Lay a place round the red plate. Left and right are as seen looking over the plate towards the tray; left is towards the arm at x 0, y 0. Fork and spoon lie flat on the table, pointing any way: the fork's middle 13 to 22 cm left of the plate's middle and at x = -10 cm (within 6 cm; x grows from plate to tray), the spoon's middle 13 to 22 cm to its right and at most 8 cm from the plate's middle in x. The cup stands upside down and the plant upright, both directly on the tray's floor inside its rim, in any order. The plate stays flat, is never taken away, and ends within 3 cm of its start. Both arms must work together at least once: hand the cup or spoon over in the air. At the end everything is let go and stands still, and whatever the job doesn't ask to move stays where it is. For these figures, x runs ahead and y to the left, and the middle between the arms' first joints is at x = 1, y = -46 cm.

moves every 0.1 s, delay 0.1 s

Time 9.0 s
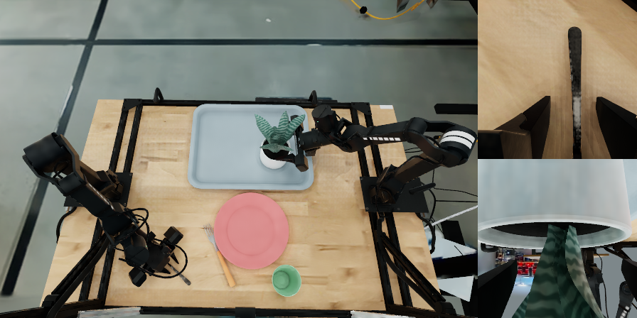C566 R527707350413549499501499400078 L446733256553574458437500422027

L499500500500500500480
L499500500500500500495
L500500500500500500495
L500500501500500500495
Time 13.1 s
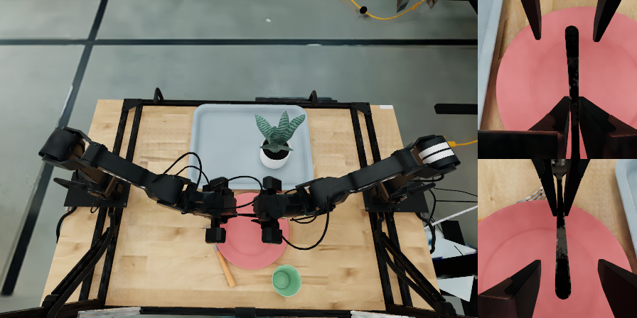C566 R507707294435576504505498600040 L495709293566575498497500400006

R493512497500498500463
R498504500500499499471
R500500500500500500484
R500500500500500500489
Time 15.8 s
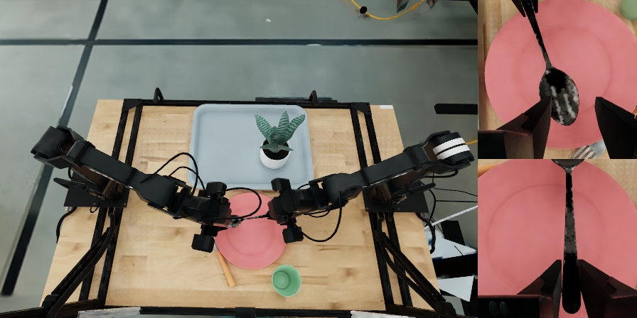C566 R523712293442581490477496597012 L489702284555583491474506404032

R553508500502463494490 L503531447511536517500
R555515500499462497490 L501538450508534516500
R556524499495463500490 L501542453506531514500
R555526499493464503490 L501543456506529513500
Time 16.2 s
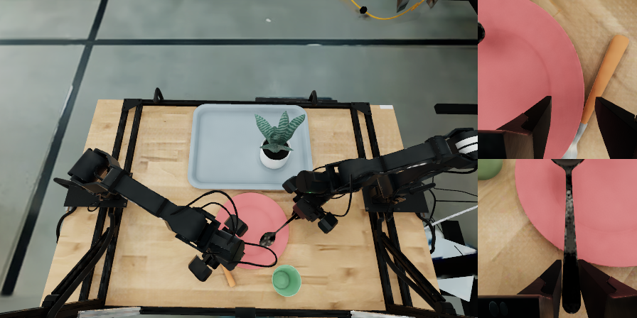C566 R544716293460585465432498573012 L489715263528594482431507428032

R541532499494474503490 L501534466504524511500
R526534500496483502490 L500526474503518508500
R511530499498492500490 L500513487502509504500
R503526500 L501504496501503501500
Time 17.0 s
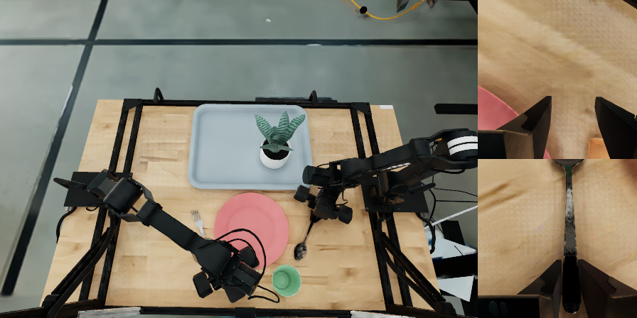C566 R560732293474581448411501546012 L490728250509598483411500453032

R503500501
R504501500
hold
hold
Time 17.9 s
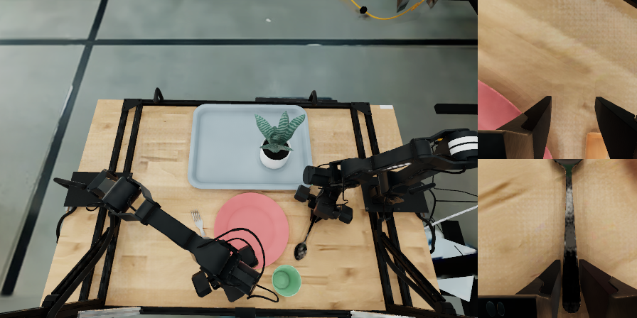C566 R560732293475582448411502546019 L488726252508598484411500453032

L470472541509503503500
L467497543509503504494
L468522542509502505494
L475531532507502504494
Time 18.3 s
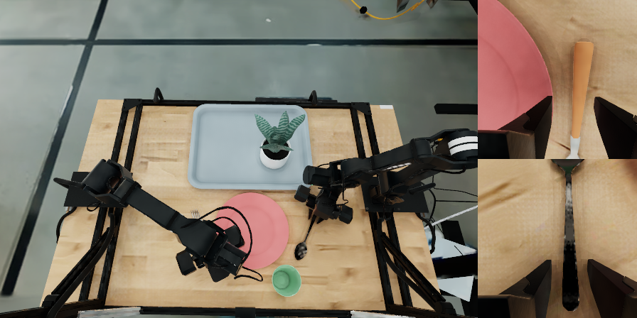C566 R560732293475582448411502546026 L476720268502600495410500456028

L483524523504501502500
L492512511
L497504504
L501498499
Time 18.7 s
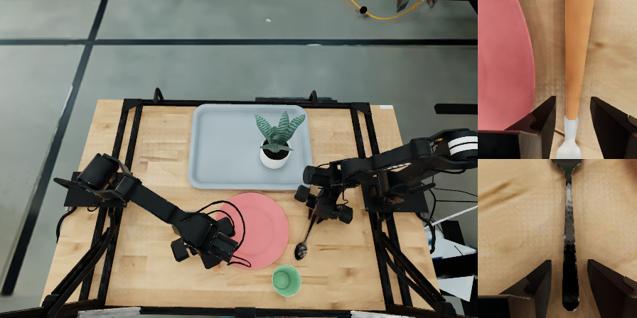C566 R560732293475582448411502546026 L471728276499600501410500457025

hold
hold
L499502501
L498504501
L498504501
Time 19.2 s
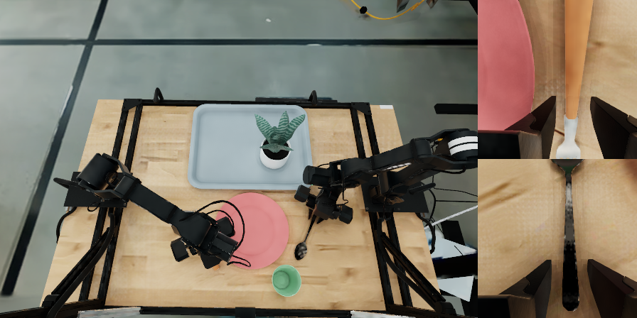C566 R560732293475582448411502546026 L470729276499600501409500457025

L498503501
L499503500
L499505499
L500505500
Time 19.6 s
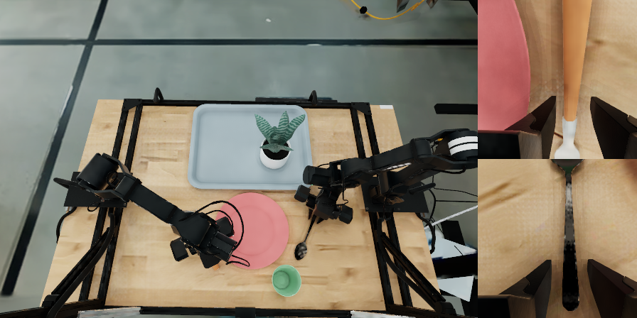C566 R560732293475582448411502546026 L470730276500600501409500458025

L500505500
L500505500
L500506500
L500505500
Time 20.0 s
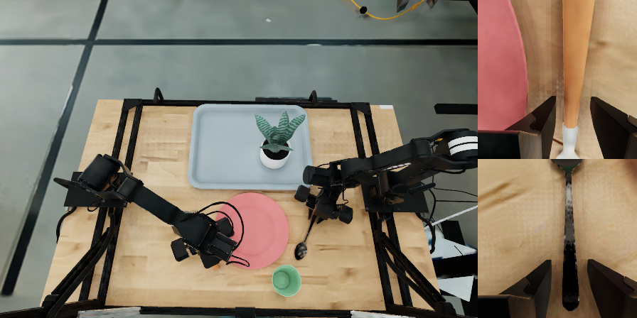C566 R560732293475582448411502546027 L470732276500600501409500458025

L500505500
L499505500
L500500500
L500500500
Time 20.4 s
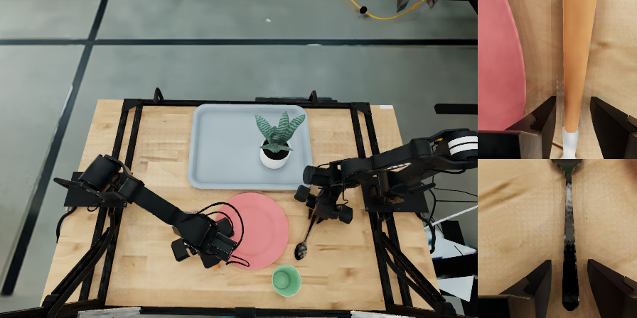C566 R560732293475582448411502546027 L470733276500600501409500458024

hold
hold
L500500500500500500476
L500500500500500500476
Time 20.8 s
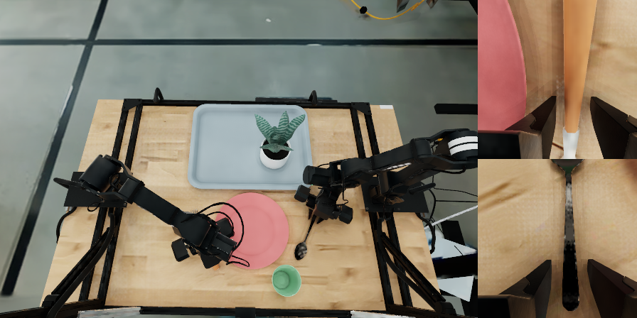C566 R560732293475582448411502546027 L470733276500600501409500458019

L500500500500500500487
L499500500500500500490
L500500500500500500490
L500500500500500500490
R499483500 L500484500
R498465500 L499467501
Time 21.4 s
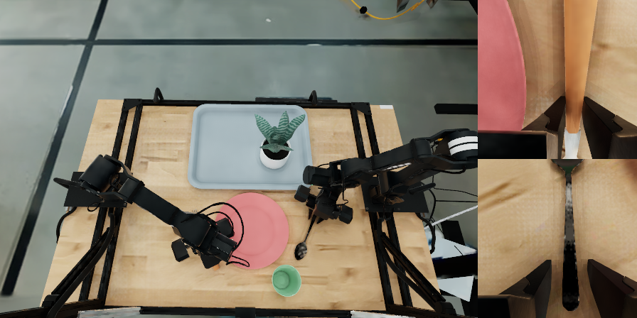C566 R560731293474582448411501546027 L470733276500600500409500458011

R483454490507496495500 L492469512500517500490
R470454479513493490500 L485480523500532500490
R461459465518491491500 L484502525500534500490
R463467457519491492500 L487516521500528499490
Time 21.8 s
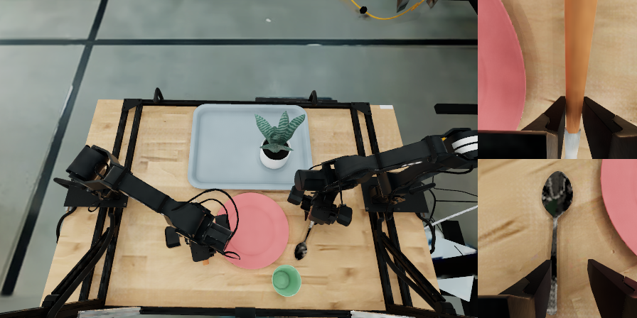C566 R552715288485589458409504540027 L466724282499600501401499484011

R470472448521490494506 L493524512499515499490
R477473444521490497506 L498524503499505500490
R487476439521489501506 L501514500
R494478438520490503500 L500504499
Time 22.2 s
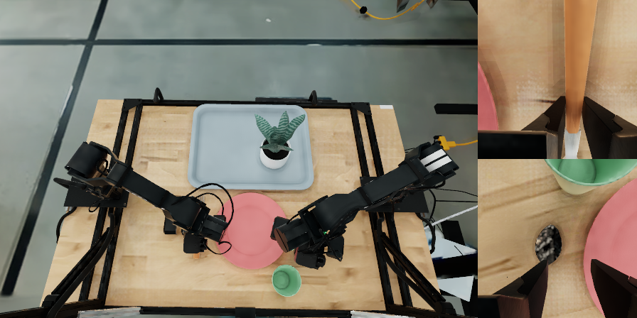C566 R541704267496599484404500527032 L464732286499600500400499502011

R501483449515491504500
R505487461511493504500
R502494481506497503500
R501498494
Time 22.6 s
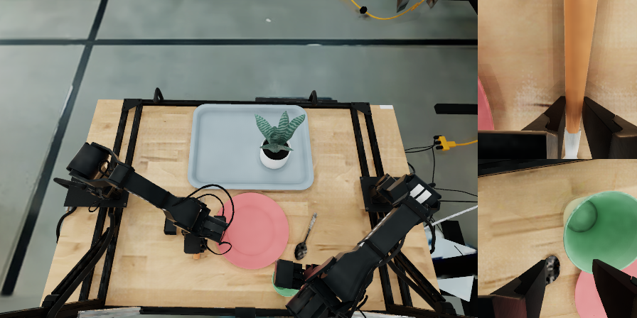C566 R541698248492600503401491515034 L464733286499600500400499502011

hold
hold
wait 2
R499511495 L500500500500500500518
R498523492499499500500 L501500500500500499518
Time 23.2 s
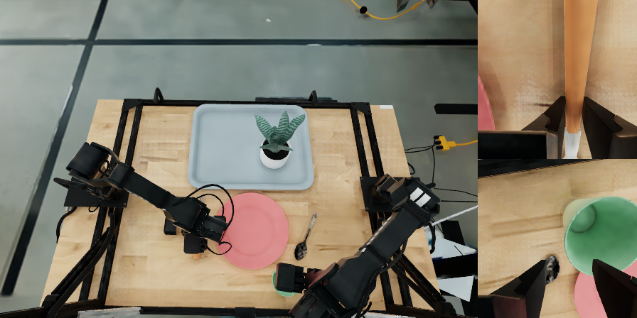C566 R541699247491599504402490515034 L464733286499600500400499502012

R497530495499499500494 L501500500500500499515
R497530499500499499493
R498517500500500500467
R500506500500500500471
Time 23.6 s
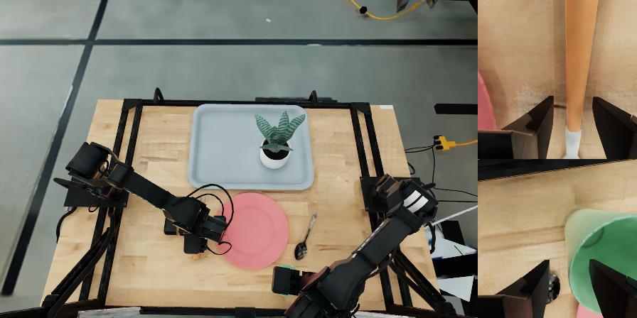C566 R540709246491600504401491514023 L464733286500600500400500502028

R500500500500500500484
R500500500500500500495
R500499500500500500495
R501500500500500500495
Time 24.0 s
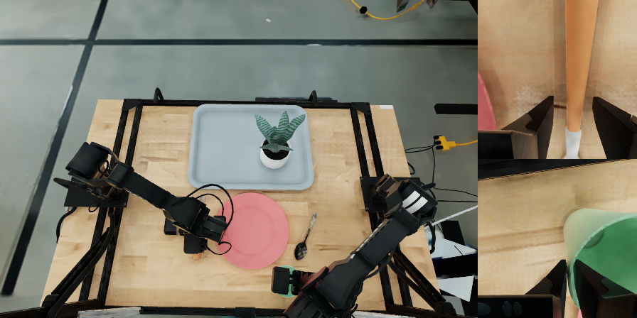C566 R540710246491600504401491514005 L464733286500600500400500502028

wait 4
R501484501 L499484500
R501469501 L501467500
R495464511492508509495 L505457503492493493506
R489467522485516518495 L508455508484485485506
R482476530480521524495 L512461511478479480511
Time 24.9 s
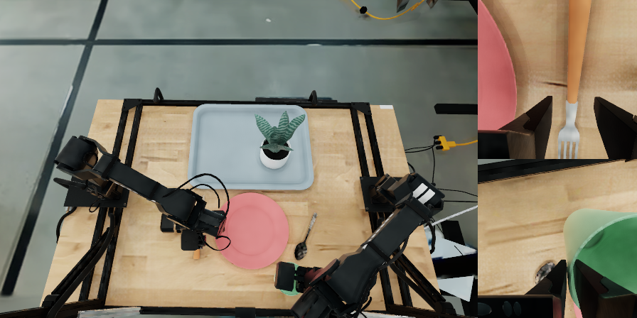C566 R539699249484599498403485521005 L465720287506600493400506496032

R481481532479521526495 L512469512477477478508
R482485533478521526495 L513471512476477477512
R481484533478522526496 L513471512476477478508
R482483534478522525496 L513470512475477478512
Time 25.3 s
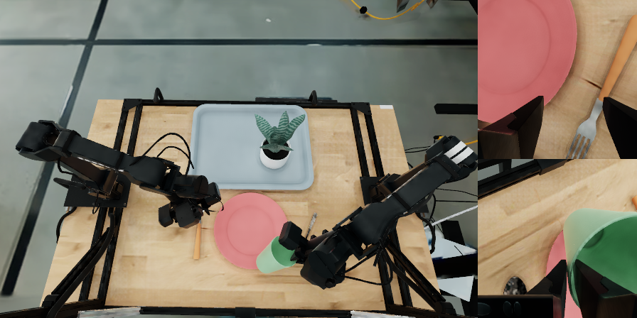C566 R533693260452586483421466551005 L469708292537589473411526464043

R482484535479522525496 L513471513476477478508
R482484535479522526496 L513470514476477477512
R483483535479522526496 L513469514476477477508
R483483535479522526496 L512470514475477477512
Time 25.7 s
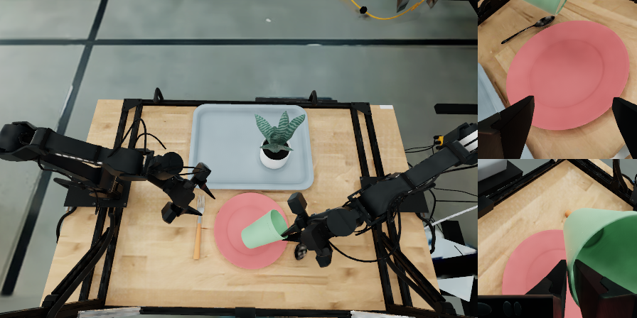C566 R524686275417553482459464584005 L476695297575556466442531425059

R483482535478522526496 L512470515476476477508
R484482536478522525496 L512469516476476477512
R484483535479521525496 L511469515476477478508
R488487528484517520496 L508477512481482482508
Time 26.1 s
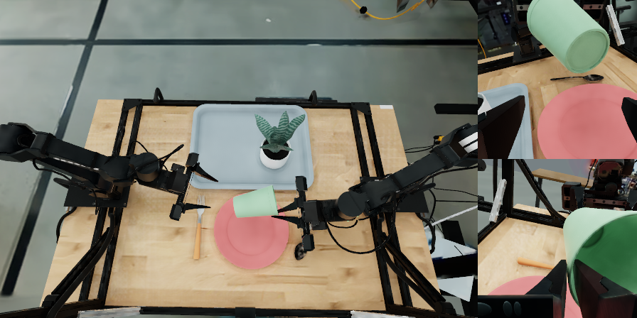C566 R518680287402521497493481598005 L480684302595523479475517405072

R491490521487513516496 L506482510485486486505
R495494511493506508496 L503491505493493493500
R498499504498502502496 L501497502498498498500
hold
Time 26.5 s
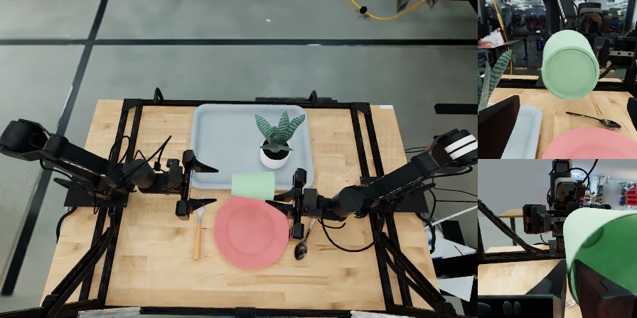C566 R514676296401499515515500599005 L483677307600501497497499400079

hold
hold
hold
L511498500
L522496499
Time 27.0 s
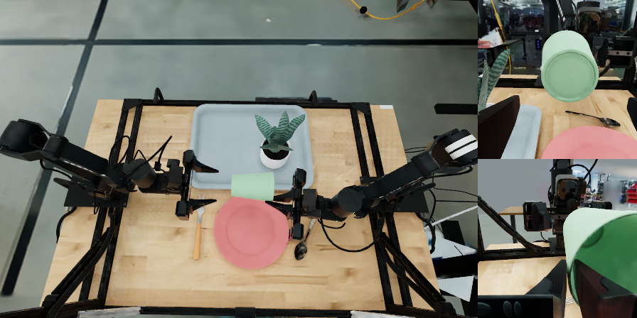C566 R514676296401500514514500599005 L484677306600501496496499400079

L528496499
L530497499500499499500
L528498499
L525499500
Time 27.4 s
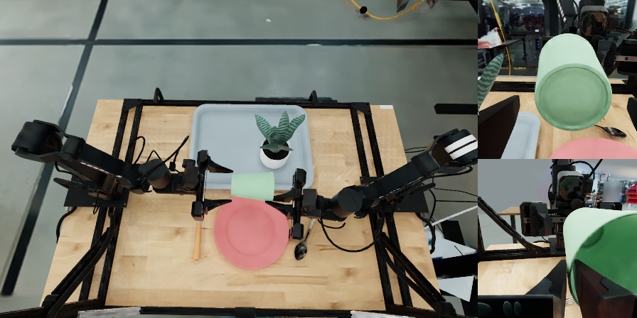C566 R514676296401500514514500599005 L494676306600501497497499400079

L514500500500500500460
L504499499500500500460
L500500499500500500460
L500500500500500500460
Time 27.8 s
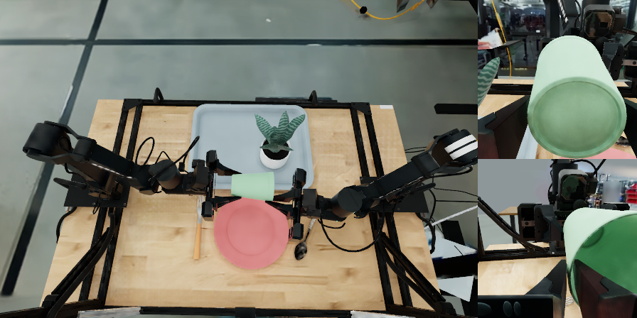C566 R514676296401500514514500599005 L499676306600501498498499400062

L500499500500501500460
L500500501500500500460
hold
hold
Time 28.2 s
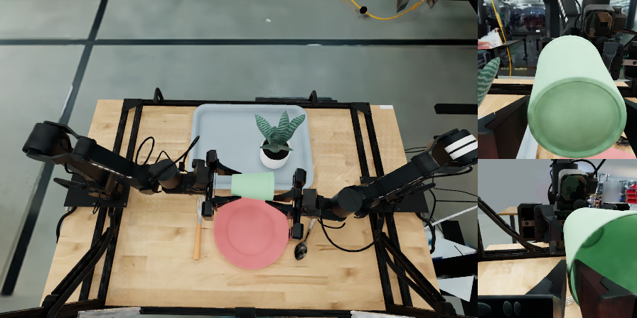C566 R514676296401500515515500599005 L499676306600501497497499400062

hold
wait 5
R500500500500500500524
R501499500500500500524
R500500500500500500519
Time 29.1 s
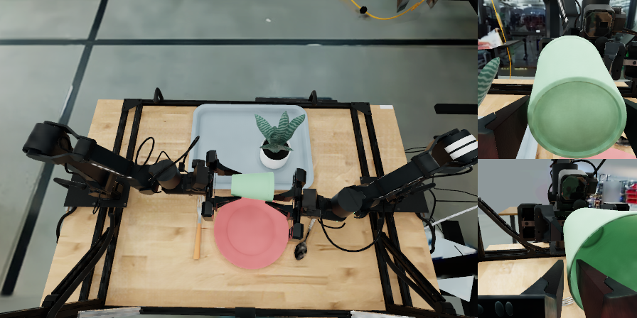C566 R514676296401500514514500599017 L499676306600501497497499400062

hold
hold
hold
hold
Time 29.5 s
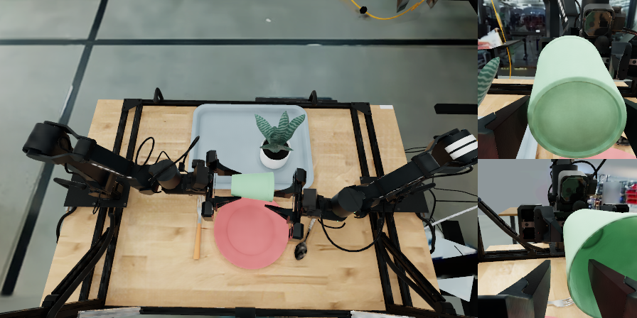C566 R514675296401499514514500599028 L499676306600501497497499400062

R516502499 L487502504499500503490
R532501497 L474505508499499507490
R542507506500497492500 L479511519498496518490
R544512516499495485500 L489516527496495527490
R541518521499493480507 L492519534494494533490
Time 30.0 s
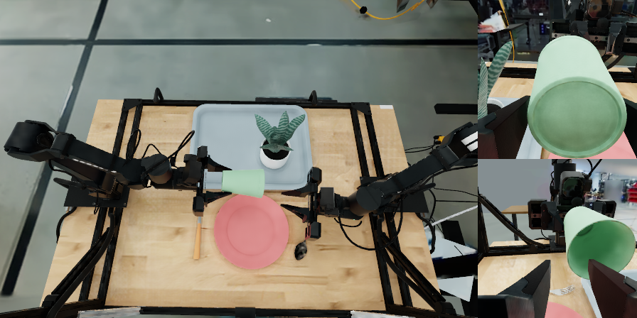C566 R525675296401501513513500599028 L493677309599511499499498400062

R538518522499493480507 L491519536494493534490
R539517524499492479508 L490520539494492538490
R541519525499492477500 L490522541494492541490
R534514518499493482500 L489523543493492542490
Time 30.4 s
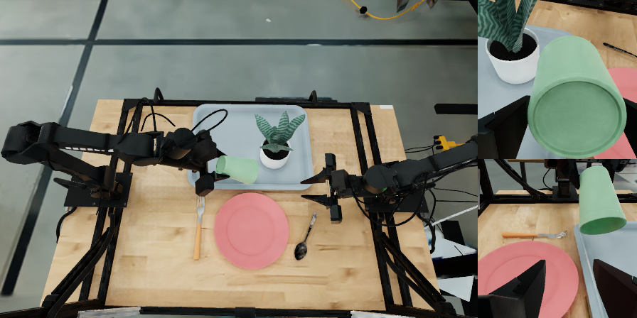C566 R543684307406535502502499600036 L489687326577563506514492401062

R525510513500495487500 L488522542493492541490
R511503507500498495500 L488522541493492541490
R503500503 L488522542493492542490
L491526534495494534490
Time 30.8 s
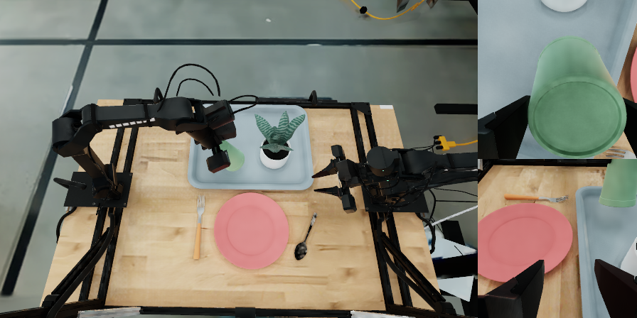C566 R551688311413549497496500600037 L484696343529596504529495405062

L492531526496496526490
L497531513498498513490
L499528504499499504490
L500515500
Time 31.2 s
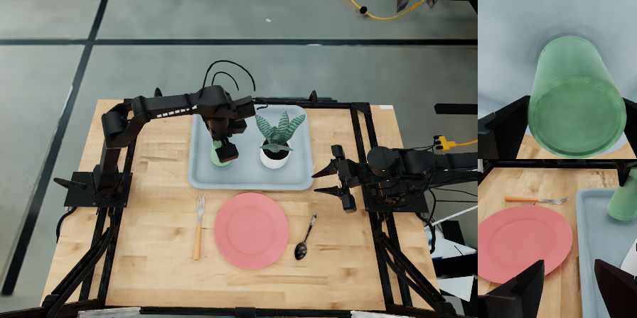C566 R551688311413549497496500600037 L481709352498600500535501406062

L500505501
hold
hold
hold
L499500500500500500519
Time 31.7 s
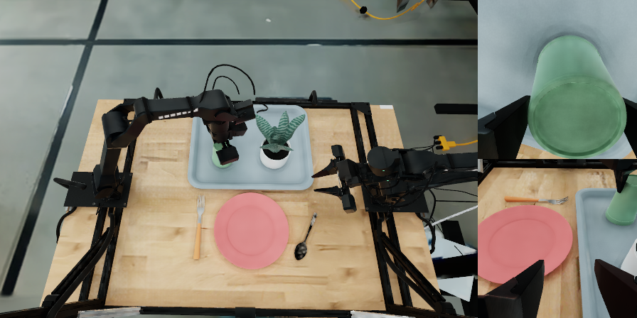C566 R551688311413549497496500600037 L482711352499600500535501406062

L500500499500500500519
L500500500500500500517
hold
hold
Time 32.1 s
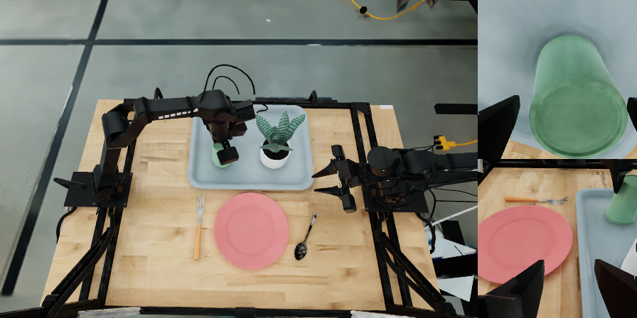C566 R551688311413549497496500600037 L481711352499600500535501406079

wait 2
L500485500
L500470499
L500465500
L500467501
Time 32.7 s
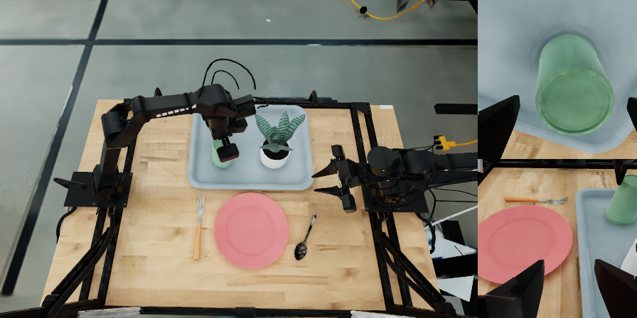C566 R551688311413549497496500600037 L482704352499600500535501406079

L501481500
L499494500
hold
hold
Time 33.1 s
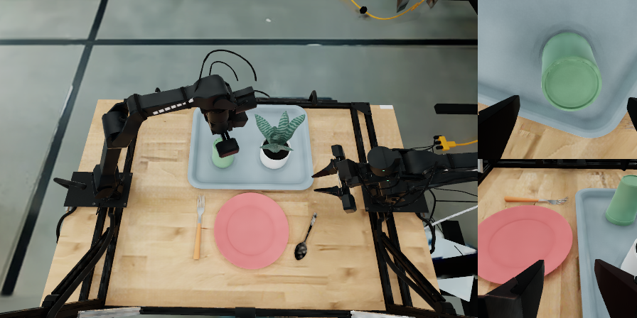C566 R551688311413549497496500600037 L482697352499600500535501406079

hold
hold
hold
hold
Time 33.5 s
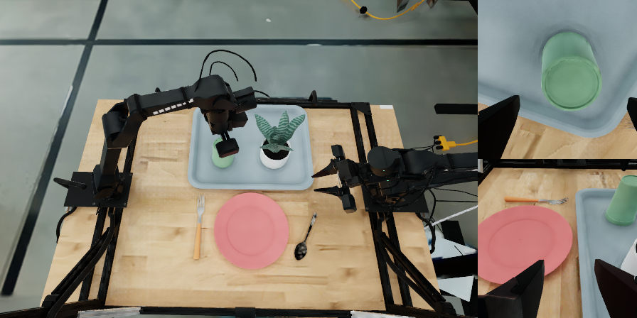C566 R551688311413549497496500600037 L482697352498600500535501406079

hold
hold
hold
hold
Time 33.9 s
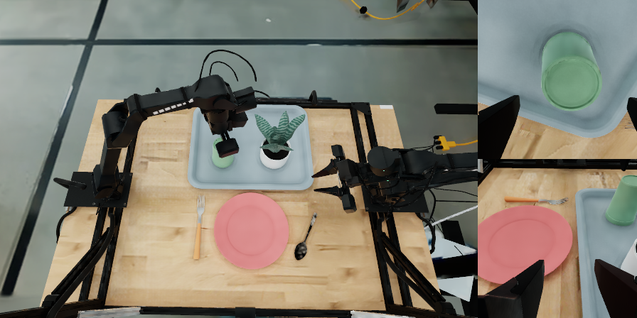C566 R551688311413549497496500600037 L482697352498600500535501406079

hold
hold
hold
hold
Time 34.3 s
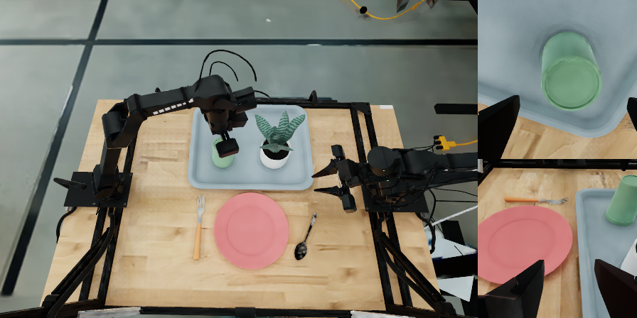C566 R551688311413549497496500600037 L482697352498600500535501406079

done
